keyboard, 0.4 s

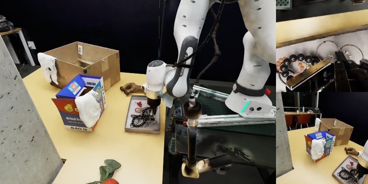R 87 639 652, 2 100 -1, -30 0 -95, 2. Camera 683, 0 57 82, 100 0 0

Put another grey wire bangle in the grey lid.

> f7 z15
